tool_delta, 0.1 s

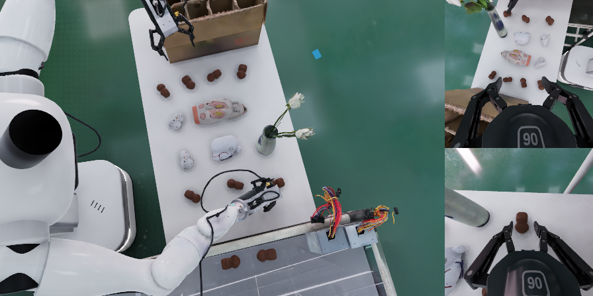R 201 1293 170, 60 69 40, 40 17 -90, 56. L -144 1046 601, 33 84 -43, -88 12 -46, 98. Camera 1333, 0 97 24, 100 0 0

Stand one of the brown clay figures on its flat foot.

R499497510500500500498 L500500500500500500500
